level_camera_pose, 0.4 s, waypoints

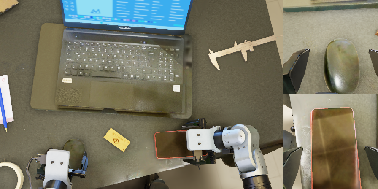R 176 816 63, -62 78 -3, -3 2 100, 82. L -136 802 34, 10 67 73, 99 0 -13, 82. Camera 857, 7 97 23, 100 -7 0
R544704266438578497497502600082 L466700258510567573599500487082

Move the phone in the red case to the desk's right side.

R543704266439579495493501600082 L468700258508567574599501488082
